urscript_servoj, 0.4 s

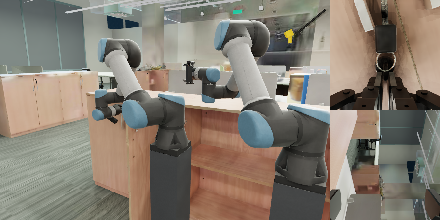R joints -141 -47 91 -224 -69 -90, 478 430 603, 49 87 0, 0 0 100, 85. L joints -116 -37 84 -47 -206 19, 390 854 341, 100 1 0, -1 94 33, 6. Camera -803 -215 678, 83 51 -22, 53 -85 0
servoj([-2.4576, -0.8128, 1.5937, -3.9182, -1.2041, -1.5718]) # right
rq_move(1) # right
servoj([-2.0262, -0.6525, 1.4733, -0.8229, -3.6003, 0.3379]) # left
rq_move(238) # left

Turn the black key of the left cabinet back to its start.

servoj([-2.0258, -0.6492, 1.4669, -0.8232, -3.6000, 0.1134]) # left
rq_move(255) # left
